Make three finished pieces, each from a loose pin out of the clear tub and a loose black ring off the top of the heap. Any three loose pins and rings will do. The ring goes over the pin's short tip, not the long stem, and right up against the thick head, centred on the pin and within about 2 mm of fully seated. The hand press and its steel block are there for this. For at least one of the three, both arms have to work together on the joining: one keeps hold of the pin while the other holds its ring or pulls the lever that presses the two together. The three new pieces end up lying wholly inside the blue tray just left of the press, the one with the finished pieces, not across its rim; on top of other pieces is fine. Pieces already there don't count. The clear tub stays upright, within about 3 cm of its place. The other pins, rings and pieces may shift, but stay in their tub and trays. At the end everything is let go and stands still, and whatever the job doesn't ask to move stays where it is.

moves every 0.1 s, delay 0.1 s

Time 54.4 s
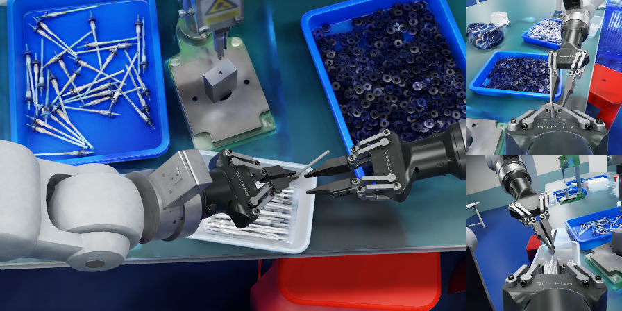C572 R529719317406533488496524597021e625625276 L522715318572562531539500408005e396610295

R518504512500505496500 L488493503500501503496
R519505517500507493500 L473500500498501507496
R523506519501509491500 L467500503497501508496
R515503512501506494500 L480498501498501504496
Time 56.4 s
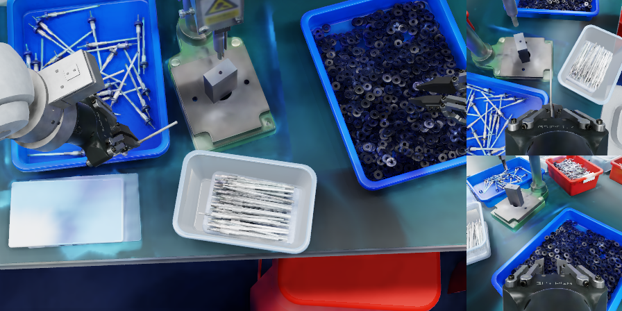C572 R565727352439572532553508584021e631614263 L469725333538592514535500406005e388594282

R516507514500507492500 L481506523499501504496
R517508516500508491500 L477508530500501506496
R510505510500505495500 L486505520500501504496
R505508505500502498500e500505503 L486504520499501503496
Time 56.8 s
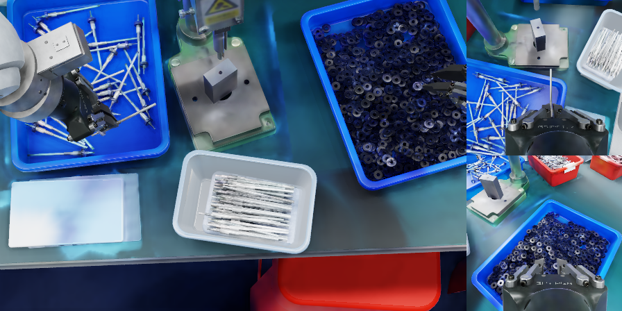C572 R571730358449578538561502579021e630613265 L461728341532594512534500406005e393593286

R507513505500502498500 L481507523498501505496e518498513
R509517506 L477508530499501506496e521499516
R507512505 L486504521500501503496
R504514502 L486508520500500503496
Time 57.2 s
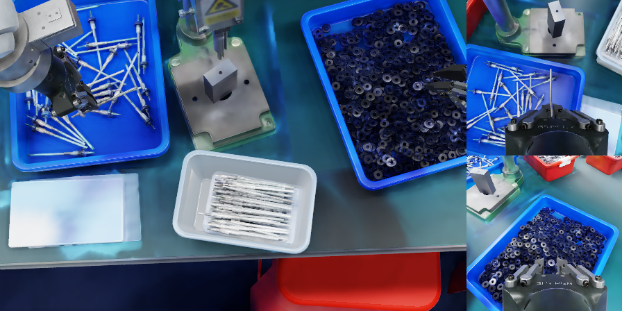C572 R573734360451578539563501578021e630615267 L453732349525596508533500406005e399593291

R501518501 L484514520499501504496
R502521499 L483515523499501505496
R503513500 L491507515500501503496
R502505500 L500509508
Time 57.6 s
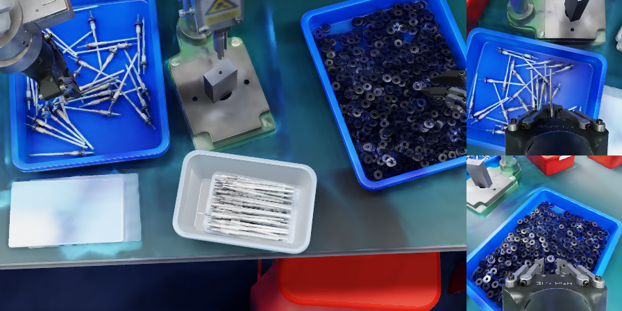C572 R573740360451578539563501578021e628618270 L446737355519598506533499406005e403597296

R501501501 L503514503
L504515502
L504510504
L505508505
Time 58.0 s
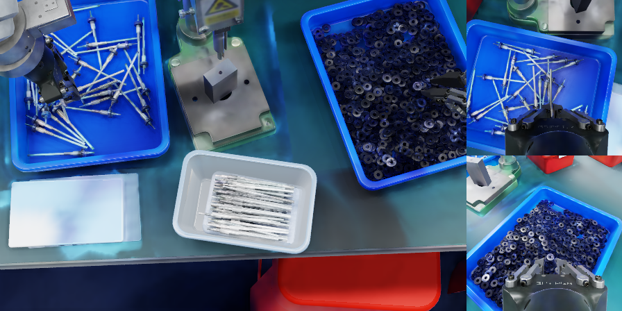C572 R573741360451578539563501578021e628618270 L444743356519598506533499406005e404601298

L505506504
L505504504
L505503504
L505504503
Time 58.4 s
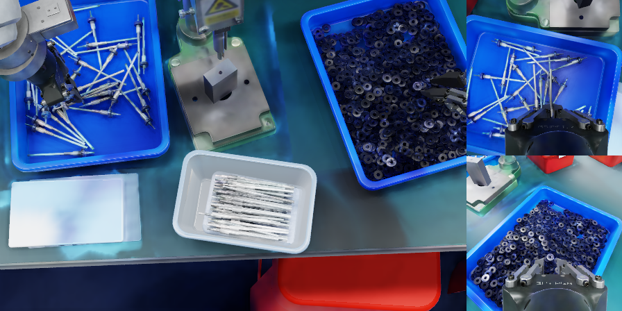C572 R573741360452578539563501578021e628618270 L444747356518598506533500406005e405604299

L506504503
L506503503
L506500504
L506498504
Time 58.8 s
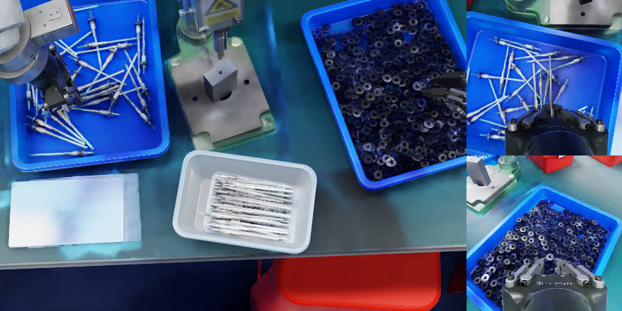C572 R573741360452579539563501578021e628618270 L444749356518598506533500406005e405605299

L506497503
L506498502
L506498502
L504498502
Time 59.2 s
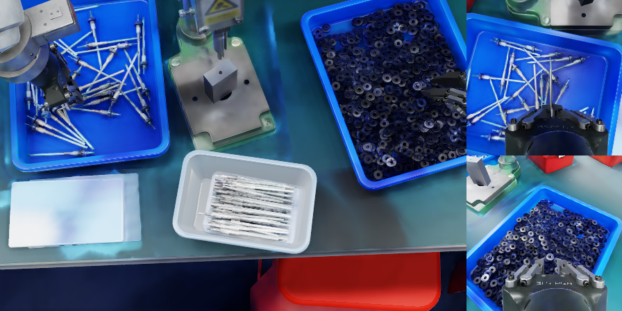C572 R573741360452579539563501578021e628618270 L445749357519598506533500405005e405605300

L502499501
hold
hold
L501499500500500500514
L501499500500500500507
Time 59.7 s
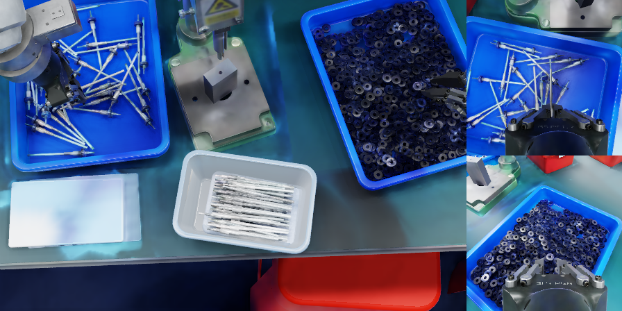C572 R573741360452579539563501578021e628618270 L445748357519598507532500405006e405605300

hold
hold
hold
hold
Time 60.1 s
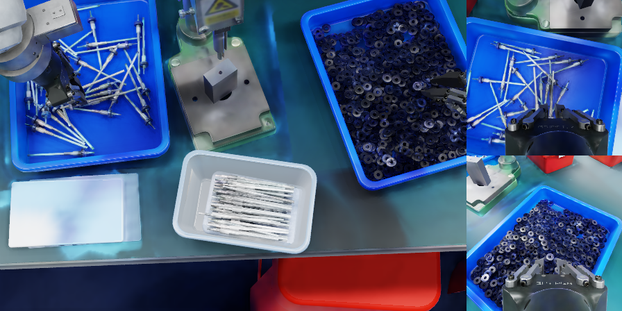C572 R573741360452579539563501578021e628618270 L446748357519598507532500405012e405604299

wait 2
L500477500
L501453499
L509455490501503500500
L517472475500506501500
L521489465498507502500
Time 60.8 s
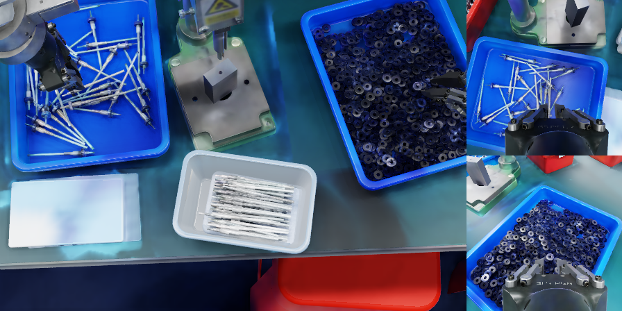C572 R573741360452579539563501578021e628618270 L449732353519598506528501404012e404593295

L522495469499507503500
L523499469499507503500
L516499479500505501500
L516499479500505501500e515487500
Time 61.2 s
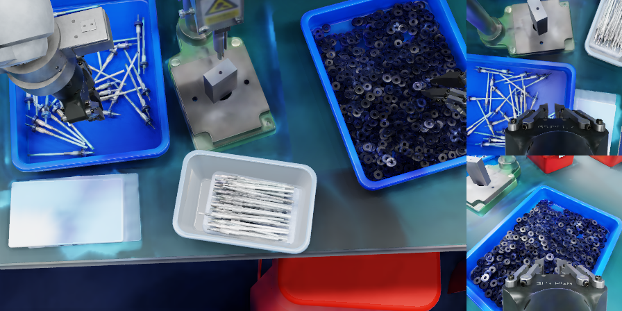C572 R573741360452579539563501578021e628618270 L458731342516599504520501402012e408588293

L519498475500506502500e520483501
L523497469499507502500
L513499478499504501500
L515499479500505502500
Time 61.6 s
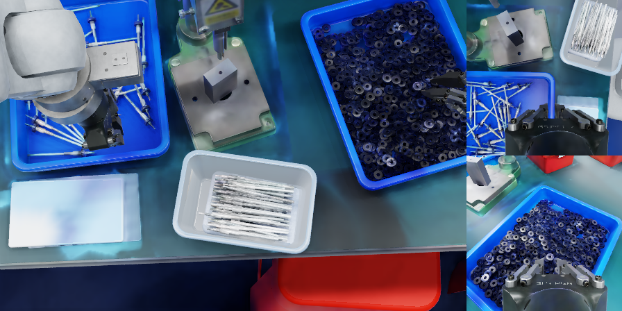C572 R573741360452579539563501578021e628618270 L464730334514599503513501401012e413583293

L520498476500506503500e524487501
L527498470499508502500e528486502
L513499482500505501500
L517500486500505501500
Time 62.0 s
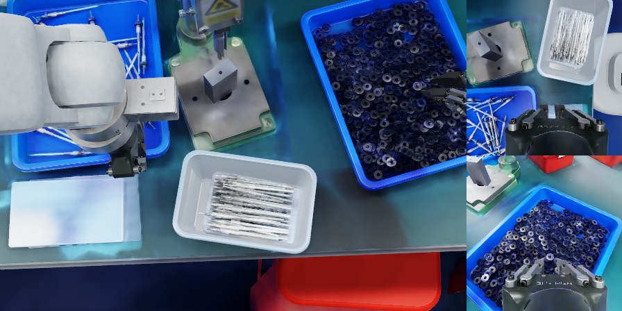C572 R573741360452579539563501578021e628618270 L472729324511599502504502400012e421580294

L526499487500507503500
L531499484500509503500
L531501492500509503500
L533502497499510503500
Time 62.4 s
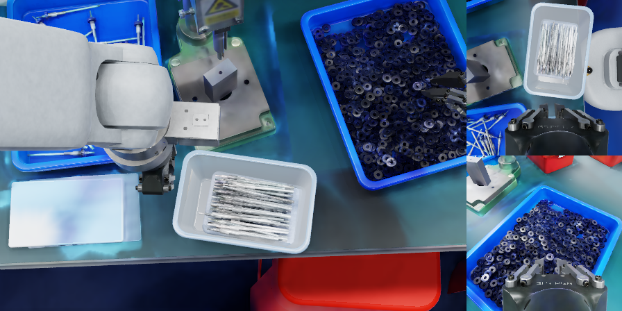C572 R573741360452579539563501578021e628618270 L482728319507600502494502400012e430579296

L537501502500511503500
L535503506500511503500
L536505507500511503500e527517511
L533505509500509503500e521520511
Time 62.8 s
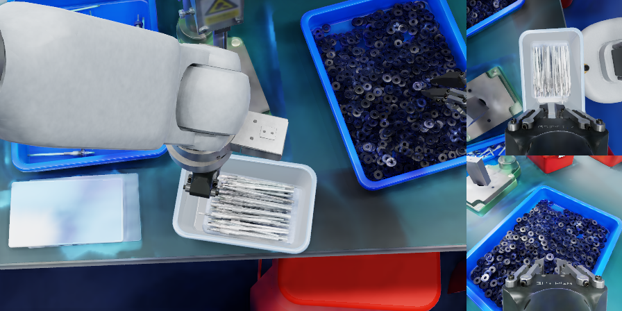C572 R573741360452579539563501578021e628618270 L498730320501600500475500403012e445582299

L527511505500505501500
L517515504
L510516502
L507509502
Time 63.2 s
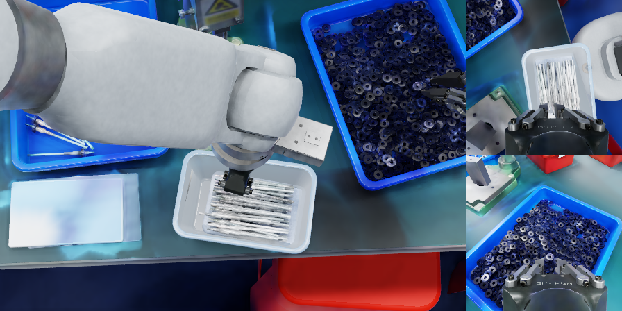C572 R573741360452579539563501578021e628618270 L506735320500600500471500404012e449590303

L505508501
L503509501
L503510500
L503508501
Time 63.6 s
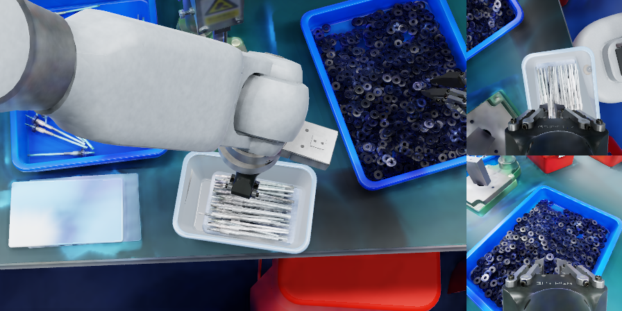C572 R573741360452579539563501578021e628618270 L507738321500600500471500404012e450594305

L503507501
L502507500
L502507500
L502507500
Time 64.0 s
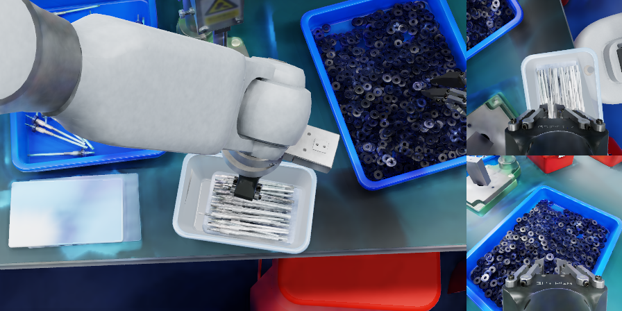C572 R573741360452579539563501578021e628618270 L508741320500600500471500404012e450597306

L502504501
L501502501
hold
hold
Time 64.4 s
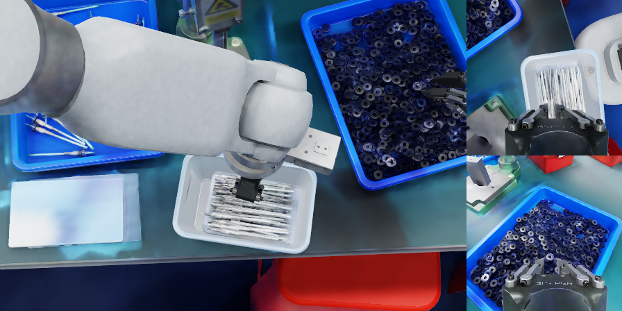C572 R573741360452579539563501578021e628618270 L508742320500600500471500404012e450599307

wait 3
R498504502 L500505500500497500500
R497507503 L499508499500494500500
R497505503 L499506497499495500500
R498504503 L499503499
R497504503 L500503501
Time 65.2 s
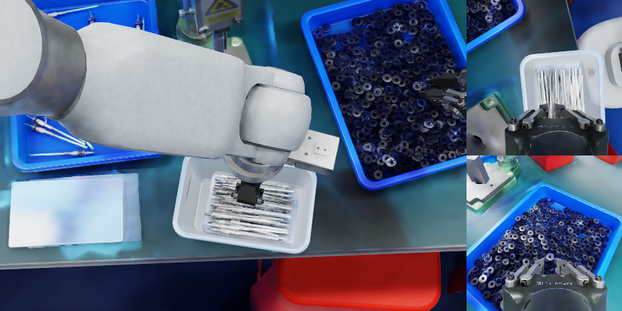C572 R573743361452579539563501577021e627619272 L508744320500600500476500403012e449602308

R497505503 L500504500
R498503503 L499503500
R498503503
R497504503
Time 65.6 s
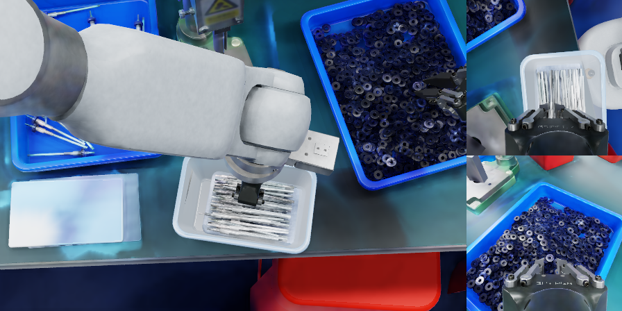C572 R572745362452579538563501577021e626620274 L508745320500600500477500403012e449602308

R497503502
hold
hold
R500500499500500499478 L499500500500500500488
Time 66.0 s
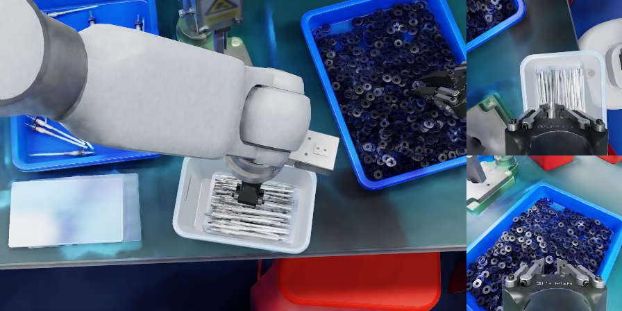C572 R571745363452579539563500578021e625621275 L508745320500600500477500403012e449602308

R500500499500500499478 L499500500500500500488
R498500498500500500488 L500500500500500500495
R499500499500500500488 L501500500500500500495
R500500499500500500488 L501500500500500500495
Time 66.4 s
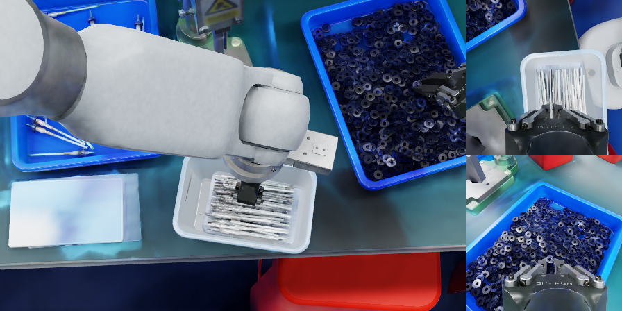C572 R571746363452579539563500577013e625621275 L508745320500600500477500403005e449602308

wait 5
L502485499501498497495
L505470499501497494495
L503475501501498496495
R497486496500499502490 L505485500501496493495
R493472492500497503490 L508488498501493489495e479489495
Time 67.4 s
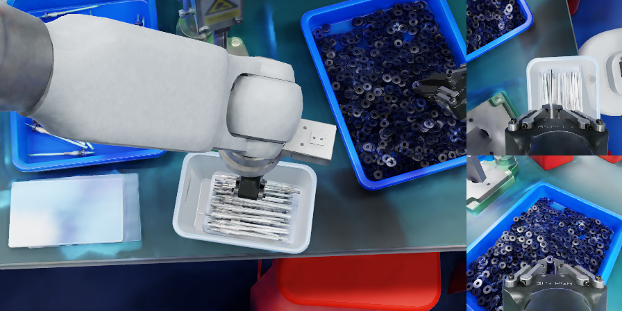C572 R571744362452579538563501578013e626620273 L511737320508600501482503402005e442597306

R492472494500497503490 L505489500501494491495e485487494
R485482487500494506490 L504489499501496491495
R479491476499491509490 L506488500501494489495
R481495476499491509490 L506489499501494490495
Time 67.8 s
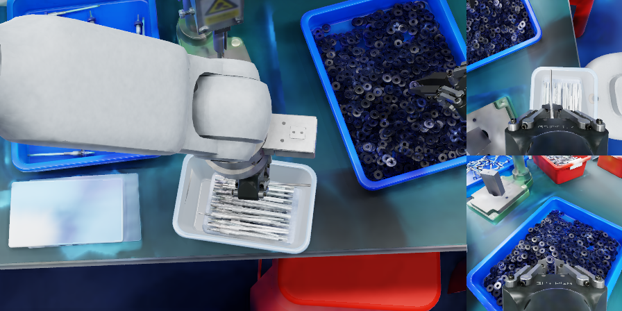C572 R565736356442574534555506583013e629618269 L513732320523597504492506400005e433595305

R480496476499491509490 L508488497501494490495e483494494
R478495474499490510490 L508487498501493489495e482494494
R481495478499492508490 L505489500501495491495
R482495478499492508490 L505489498500495491495
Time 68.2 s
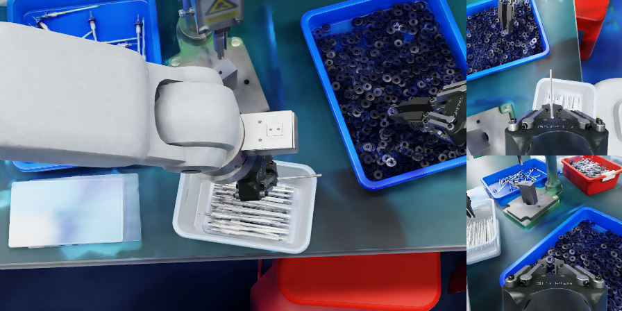C572 R557734347430567525544513589013e630620268 L517728320535593508501508400005e425594303

R478493475499490510490 L507487498501493489495
R481495477499491509490 L507489498501494490495
R482495479499492509490e500511501 L507490496500495490495
R478493477499490510490 L509487498501494488495
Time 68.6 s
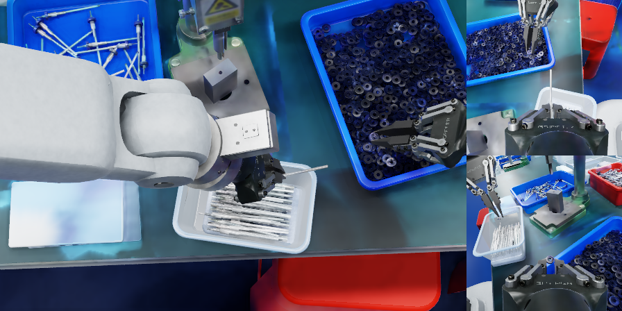C572 R549732336419557514530519594013e630622268 L519724320548587513511508401005e416597301

R481495479500492508490 L506489498501494490495
R481495479500492508490 L507489496500494490495
R477493474499490510490 L509487498501493489495
R479495478499491509490 L507489498501494490495
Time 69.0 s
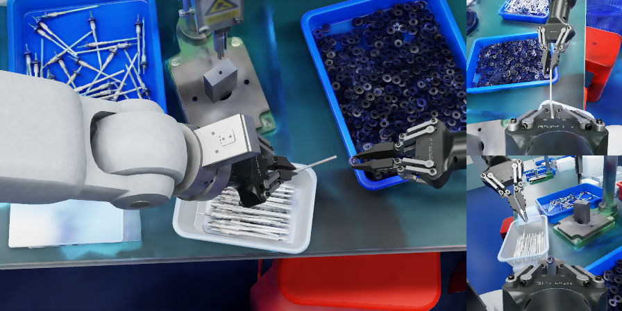C572 R541729326411546502514522596013e629626270 L523719320559578519522507403005e408601300

R479494481499491509490 L508488496500494489495
R476491480499490510490e488508517 L509486498501493488495
R482494486500492507490e489505515 L506490497501495491495
R484495493500497502490 L506490497500495491495
